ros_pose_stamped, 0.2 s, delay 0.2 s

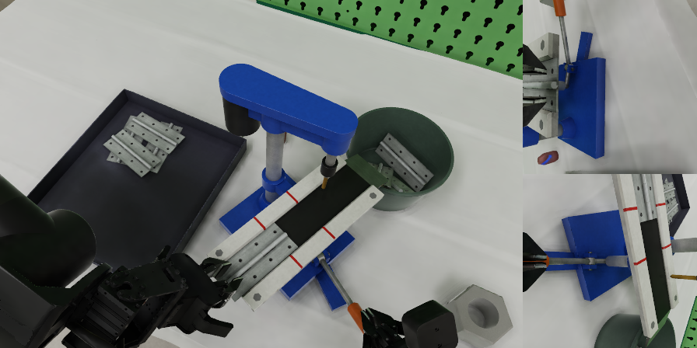R 409 -181 121, 49 59 -64, 77 -64 0, 0. L 357 32 175, 60 -25 -76, 38 92 0, 22. Camera 216 -96 772, 46 23 -86, 45 -89 0
right_pose: {position: {x: 0.4093, y: -0.1809, z: 0.1206}, orientation: {x: -0.821, y: -0.382, z: -0.384, w: 0.181}}
right_gripper: {position: 0.0000}
left_pose: {position: {x: 0.3572, y: 0.0315, z: 0.1750}, orientation: {x: 0.182, y: 0.919, z: -0.066, w: 0.342}}
left_gripper: {position: 0.0219}

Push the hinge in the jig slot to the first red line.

left_pose: {position: {x: 0.3556, y: 0.0316, z: 0.1682}, orientation: {x: 0.181, y: 0.921, z: -0.068, w: 0.337}}
left_gripper: {position: 0.0000}
